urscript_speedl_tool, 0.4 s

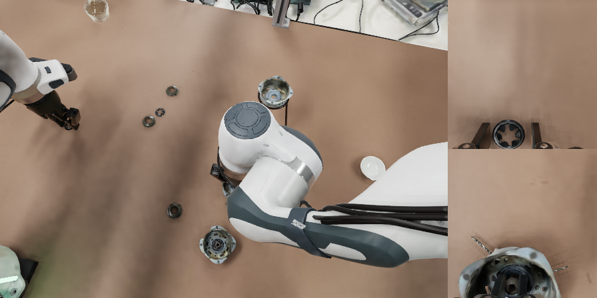R 35 724 209, 0 100 0, 97 0 -24, 14. L -454 746 398, 0 100 0, 97 0 -23, 40. Camera 757, 0 92 39, 100 0 0

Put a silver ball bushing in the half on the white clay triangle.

speedl(in_tool([-0.001, 0.000, 0.000, 0.00, 0.00, 0.00]), a=5) # right
rq_move(254) # right
speedl(in_tool([0.000, 0.000, 0.000, 0.00, 0.00, 0.00]), a=5) # left
rq_move(143) # left
